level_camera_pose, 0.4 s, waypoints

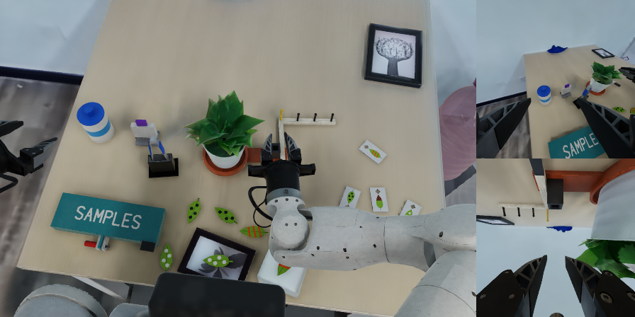R 94 844 463, -2 17 99, -100 0 -2, 30. L -393 703 389, 39 57 72, 89 -1 -46, 80. Camera 988, 0 90 43, 100 0 0
R523711366498517599400500498030 L402676347539557572589499454080

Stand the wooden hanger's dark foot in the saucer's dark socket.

R524709352499518598400500498030
